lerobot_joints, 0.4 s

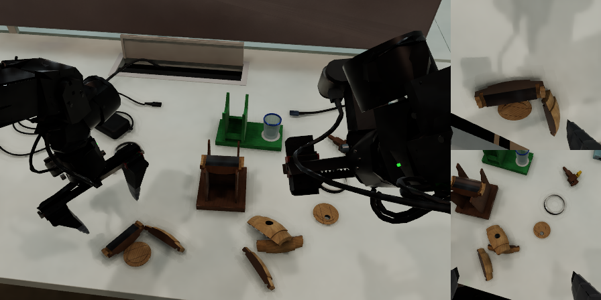R joints 35 71 78 -58 13 16, 290 -159 253, 61 14 -78, 23 -97 0, 88. L joints -18 106 83 -68 11 -65, 309 171 75, -9 -18 -98, 74 -67 5, 88. Camera -37 -53 611, 68 7 -73, 11 -99 0
{"right_j1.pos": 34.5, "right_j2.pos": 71.1, "right_j3.pos": 78.2, "right_j4.pos": -58.3, "right_j5.pos": 13.0, "right_j6.pos": 15.9, "right_grip.pos": 100, "left_j1.pos": -17.9, "left_j2.pos": 105.6, "left_j3.pos": 82.8, "left_j4.pos": -68.4, "left_j5.pos": 11.2, "left_j6.pos": -65.0, "left_grip.pos": 100}

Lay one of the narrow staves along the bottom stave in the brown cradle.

{"right_j1.pos": 34.5, "right_j2.pos": 71.1, "right_j3.pos": 78.2, "right_j4.pos": -58.3, "right_j5.pos": 13.0, "right_j6.pos": 15.9, "right_grip.pos": 100, "left_j1.pos": -16.6, "left_j2.pos": 108.4, "left_j3.pos": 83.4, "left_j4.pos": -69.4, "left_j5.pos": 14.0, "left_j6.pos": -68.6, "left_grip.pos": 100}
